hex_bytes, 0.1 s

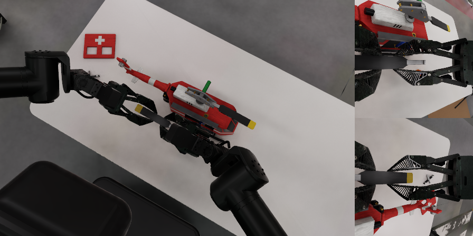R -35 1017 260, -57 64 51, 47 -25 84, 24. L -75 1018 283, 75 62 -23, -48 26 -84, 24. Camera 1179, 0 97 26, 100 0 0

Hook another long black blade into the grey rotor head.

8037FE7EE7FE7F47FAA1280C803803800800800FFF
